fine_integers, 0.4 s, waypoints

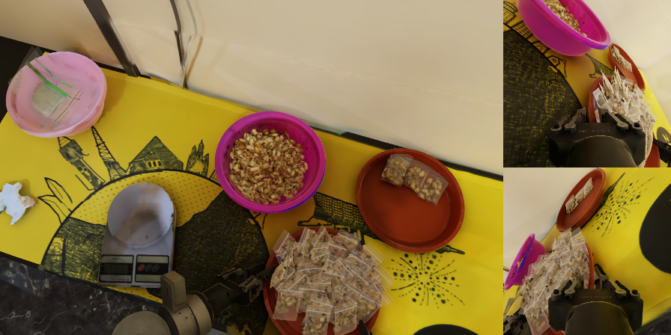R 217 -240 22, 84 10 -54, -38 -59 -71, 28. L 324 -35 24, 49 -70 -52, -28 -69 67, 24. Camera 296 7 757, 33 2 -95, 8 -100 1
21659,-23987,2210,-21504,10137,-11033,2785,32362,-3489,2403,22130,-728,7463,2440

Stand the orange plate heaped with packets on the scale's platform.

21734,-24001,2217,-21471,10177,-11059,0,32327,-3519,2295,22138,-740,7426,0
